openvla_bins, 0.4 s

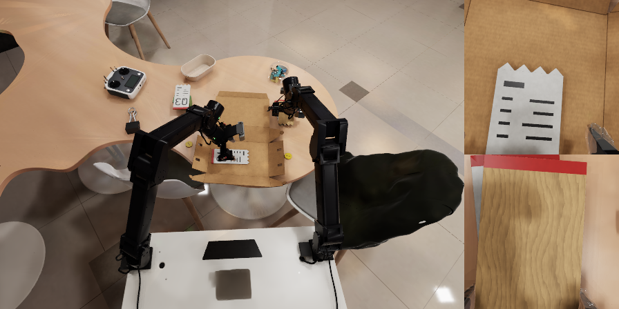R 247 -182 1107, 6 13 99, 99 9 -7, 70. L 4 -20 973, 56 48 68, 3 81 -59, 87. Camera 875, 1 -53 -85

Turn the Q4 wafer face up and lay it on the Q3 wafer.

125 119 98 165 125 90 185 141 117 113 92 151 89 254
